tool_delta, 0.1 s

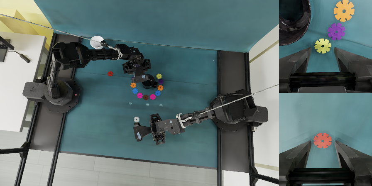R 102 1034 67, -1 100 0, -20 0 98, 41. L 0 1026 397, 3 100 -10, -98 1 -19, 42. Camera 1048, 1 97 26, 100 -1 0

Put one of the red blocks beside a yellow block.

R498499511499498500501 L500502508498500500501
